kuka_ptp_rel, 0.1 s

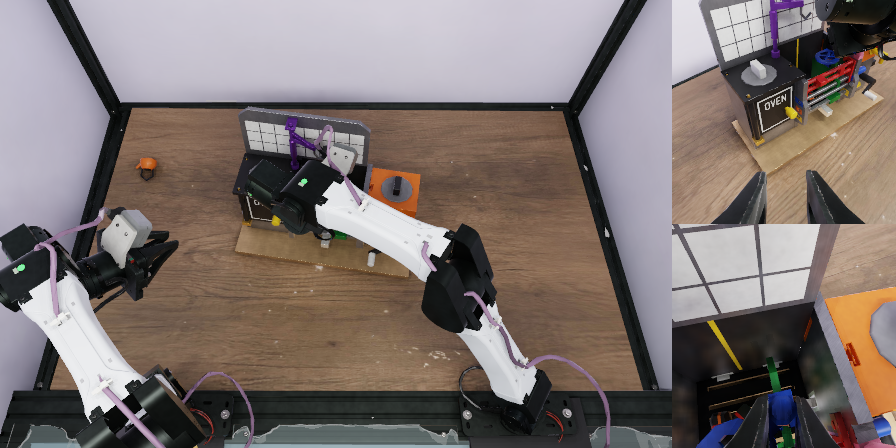R joints 55 130 126 -77 49 74, 368 12 191, 69 -35 -64, -41 -91 6, 12. L joints 41 59 58 -80 67 80, 213 286 267, 66 -65 -37, -70 -71 0, 20. Camera -178 25 979, 51 -1 -86, 0 -100 1

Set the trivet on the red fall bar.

R: PTP_REL {A1 0.07, A2 -0.73, A3 -1.31, A4 1.18, A5 -0.04, A6 -0.21}
R: GRIP(0.0)
L: GRIP(19.2)
